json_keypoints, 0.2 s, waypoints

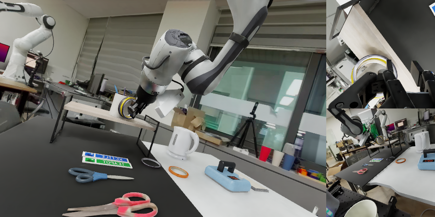R 656 185 213, 75 -13 -65, -43 65 -63, 34. Camera 50 397 264, 88 -47 0, -44 -84 30
{"arm": {"points": [566.3, 200.8, 290.9, 667.7, 167.7, 229.7, 644.4, 202.7, 195.9]}}

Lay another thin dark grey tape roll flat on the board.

{"arm": {"points": [572.1, 214.2, 289.8, 677.4, 182.0, 234.9, 657.0, 219.2, 200.9]}}
